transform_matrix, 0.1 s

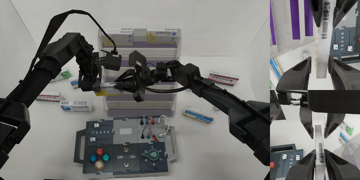R 373 81 267, 0 92 -39, 100 -2 -5, 12. L 375 154 249, -11 -17 -98, -99 3 11, 25. Camera 14 7 862, 49 2 -87, 3 -100 0
right matrix: 0.053 0.999 -0.003 0.373 0.393 -0.019 0.919 0.081 0.918 -0.050 -0.393 0.267; gripper: 0.012
left matrix: -0.006 -0.994 -0.113 0.375 -0.984 0.026 -0.175 0.154 0.176 0.110 -0.978 0.249; gripper: 0.025

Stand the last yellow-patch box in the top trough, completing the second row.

right matrix: 0.053 0.999 -0.002 0.373 0.393 -0.018 0.919 0.079 0.918 -0.049 -0.393 0.259; gripper: 0.007
left matrix: -0.003 -0.994 -0.110 0.377 -0.984 0.023 -0.175 0.159 0.176 0.107 -0.978 0.268; gripper: 0.028
